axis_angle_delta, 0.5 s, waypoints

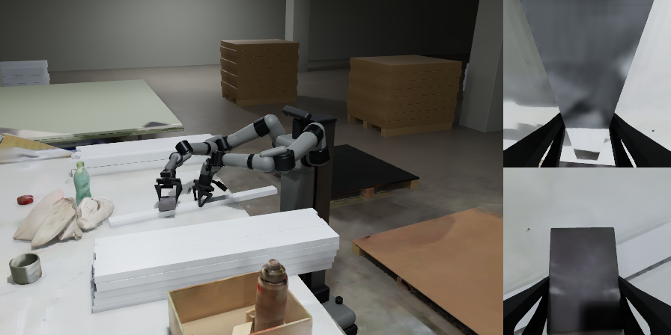R 661 -82 62, 32 54 -78, 87 -49 1, 67. L 525 -64 25, 31 -3 -95, 10 100 0, 46. Base. Camera 1276 1587 848, -50 -80 -34, -85 53 0

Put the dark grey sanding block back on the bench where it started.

right position: -7.6 -10.4 2.2; rotation: 0.20 0.54 -0.81 1.3; gripper: 5.5
left position: 0.0 0.0 0.0; rotation: -0.33 0.77 -0.54 0.1; gripper: 3.3
base: 0.0 0.0 0.0
